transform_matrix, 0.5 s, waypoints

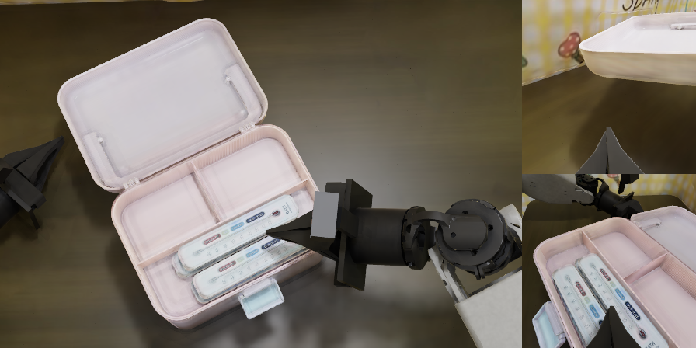R 351 14 165, 7 90 -43, 100 -6 4, 0. L 474 292 50, 78 -61 -14, -61 -79 1, 0. Camera 159 23 1048, 28 1 -96, 5 -100 0
right matrix: -0.008 0.997 0.072 0.351 0.427 -0.061 0.902 0.014 0.904 0.038 -0.425 0.165; gripper: 0.000
left matrix: 0.118 -0.613 0.781 0.474 -0.083 -0.790 -0.607 0.292 0.990 0.007 -0.144 0.050; gripper: 0.000

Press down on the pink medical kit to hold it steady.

right matrix: 0.094 0.972 0.216 0.369 0.403 -0.236 0.884 -0.041 0.910 0.004 -0.414 0.157
left matrix: 0.118 -0.612 0.782 0.474 -0.082 -0.791 -0.607 0.292 0.990 0.008 -0.143 0.050
